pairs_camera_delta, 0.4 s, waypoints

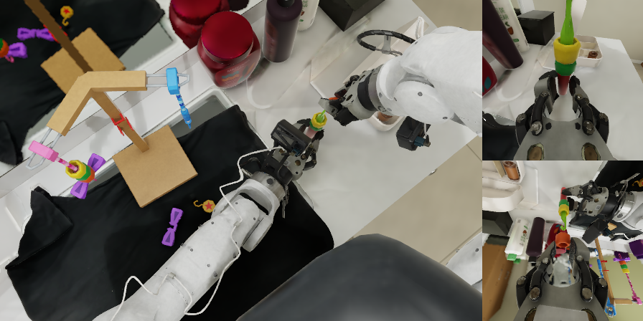R 163 -99 790, -31 2 95, -55 81 -19, 26. L 148 -63 953, 60 -72 34, 80 58 -16, 21. Camera 980, 0 -21 -98

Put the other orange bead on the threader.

R: position x=-6 y=-3 z=+1 rotation rx=+0.3 ry=+0.3 rz=-0.6 grip=-26 | L: position x=+0 y=+0 z=+0 grip=-21
